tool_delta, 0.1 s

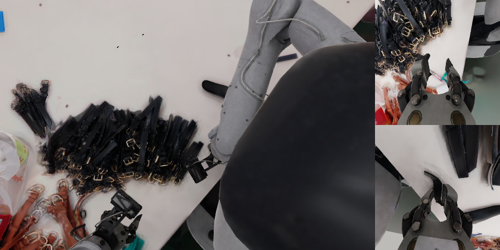R 103 919 58, 0 100 0, -53 0 85, 19. L -151 788 -121, 31 86 40, 79 0 -61, 35. Camera 931, 0 99 15, 100 0 0

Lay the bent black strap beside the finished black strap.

R500502499500500501481 L500500500500500500501
